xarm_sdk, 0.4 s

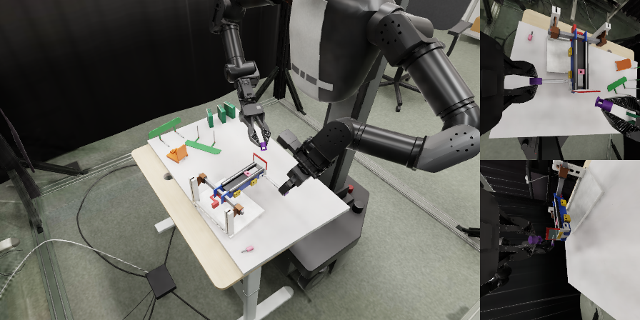R 233 -30 200, 27 89 -35, -96 29 -1, 21. L 264 145 124, 10 -36 -93, -99 -17 -5, 20. Camera 788 645 964, -40 -59 -70, -83 56 0
right.set_servo_cartesian([233.1, -29.8, 199.7, -178.9, 69.2, -105.9])
right.set_gripper_position(194)
left.set_servo_cartesian([264.3, 145.1, 123.6, -177.1, -22.0, -81.6])
left.set_gripper_position(181)

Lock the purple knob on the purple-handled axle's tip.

right.set_servo_cartesian([232.9, -29.9, 199.5, -179.1, 69.2, -106.0])
right.set_gripper_position(0)
left.set_servo_cartesian([256.0, 140.0, 111.2, -177.9, -18.0, -81.9])
left.set_gripper_position(0)
